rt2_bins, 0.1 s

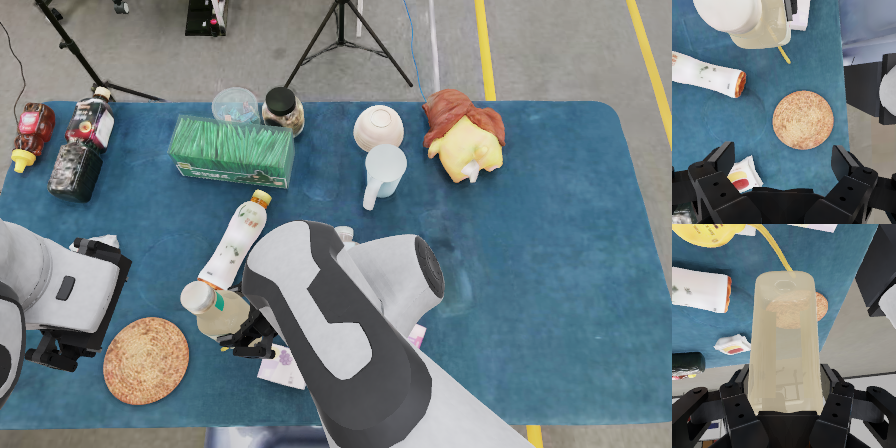R 319 121 208, -11 77 -63, -99 -6 10, 59. L 299 261 291, 1 1 -100, -99 10 -1, 85. Camera 223 -39 846, 37 2 -93, 8 -100 1

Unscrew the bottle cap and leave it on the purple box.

0 125 138 127 131 126 129 198 126 132 131 128 128 124 0
